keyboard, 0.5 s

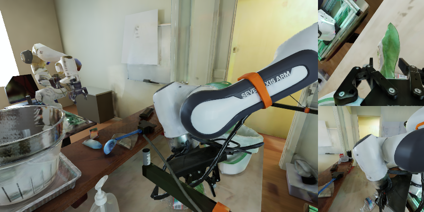R 130 414 355, 34 92 -19, -94 32 -11, 62. Camera 580, 0 34 94, 100 0 0

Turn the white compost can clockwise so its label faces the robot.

> d20 r52 w23 q9 j2
